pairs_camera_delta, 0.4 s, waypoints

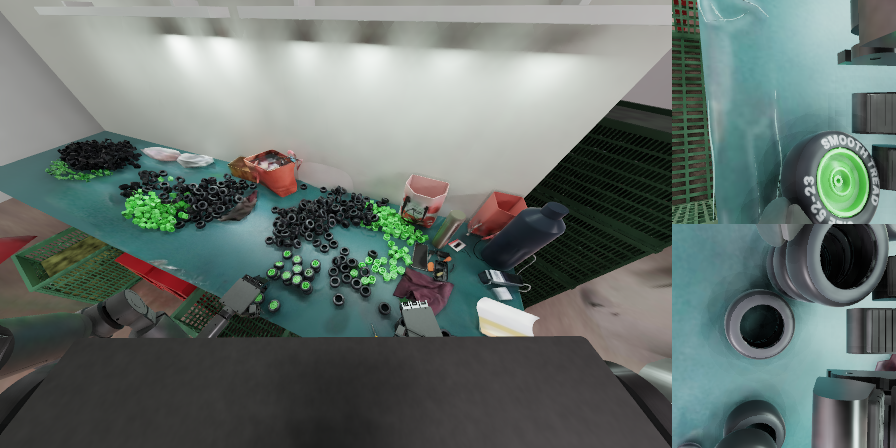R 264 377 706, -1 66 75, -50 65 -58, 36, tips -59 -66 137, -72 -120 139, -38 -116 123, -6 -90 64. L -335 318 812, -1 66 75, -1 -75 66, 36, tips -56 85 126, -65 137 125, -34 142 123, -11 105 32. Base. Camera 847, 0 -66 -75

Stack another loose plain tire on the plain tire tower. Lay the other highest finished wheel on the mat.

R: position x=+0 y=+2 z=+2 rotation rx=-0.1 ry=+0.0 rz=+0.1 grip=-2 index index_x=+0 index_y=+1 index_z=+0 middle middle_x=+0 middle_y=+1 middle_z=+0 ring ring_x=+0 ring_y=+0 ring_z=+0 | L: position x=+0 y=+2 z=+3 rotation rx=+0.1 ry=+0.0 rz=+0.0 grip=-2 thumb thumb_x=+0 thumb_y=+0 thumb_z=+0 index index_x=+0 index_y=-1 index_z=+0 middle middle_x=+0 middle_y=-1 middle_z=+0 ring ring_x=+0 ring_y=+0 ring_z=+0 | base forward=+0 left=+0 turn_left=+0.0
